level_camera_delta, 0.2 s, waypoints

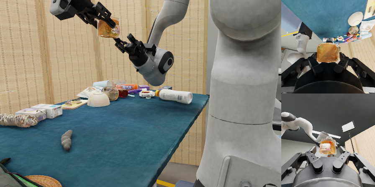R -76 -63 866, -51 -64 -57, -72 -5 69, 85. L -129 -94 810, 59 57 58, -71 1 71, 77. Camera 270, 0 20 98, 100 0 0

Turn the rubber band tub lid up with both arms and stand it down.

R511545557539487503500 L501520498501500500489
